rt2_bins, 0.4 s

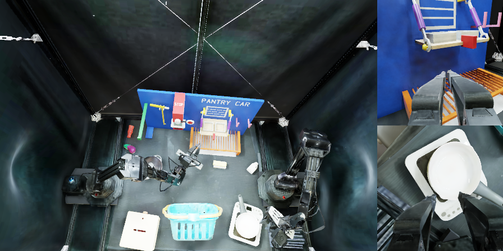R -189 -337 131, -15 49 -86, 70 67 26, 30. L 200 -39 151, 81 -55 20, -56 -83 1, 0. Camera -231 66 1244, 45 -4 -89, 1 -100 5

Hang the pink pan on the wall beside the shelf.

0 118 124 121 122 128 142 129 128 128 128 128 128 128 255
